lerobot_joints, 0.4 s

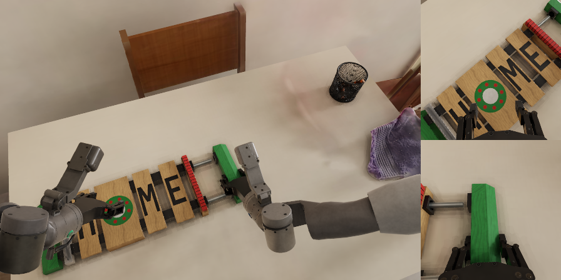R joints 57 49 -105 -110 90 -10 -59, 457 -163 21, 79 3 -62, 3 -100 -1, 40. L joints -88 63 100 -117 -106 41 27, 441 148 141, 46 -33 -82, -58 -81 0, 58. Camera 121 20 811, 50 -18 -85, -33 -94 0
{"right_j1.pos": 56.6, "right_j2.pos": 48.5, "right_j3.pos": -104.7, "right_j4.pos": -110.1, "right_j5.pos": 89.9, "right_j6.pos": -10.4, "right_j7.pos": -59.4, "right_grip.pos": 55, "left_j1.pos": -88.1, "left_j2.pos": 63.2, "left_j3.pos": 100.4, "left_j4.pos": -117.5, "left_j5.pos": -106.2, "left_j6.pos": 41.5, "left_j7.pos": 26.6, "left_grip.pos": 81}

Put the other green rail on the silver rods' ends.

{"right_j1.pos": 56.2, "right_j2.pos": 48.1, "right_j3.pos": -104.9, "right_j4.pos": -109.2, "right_j5.pos": 89.5, "right_j6.pos": -10.8, "right_j7.pos": -59.0, "right_grip.pos": 0, "left_j1.pos": -88.1, "left_j2.pos": 63.2, "left_j3.pos": 100.4, "left_j4.pos": -117.5, "left_j5.pos": -106.2, "left_j6.pos": 41.5, "left_j7.pos": 26.6, "left_grip.pos": 82}
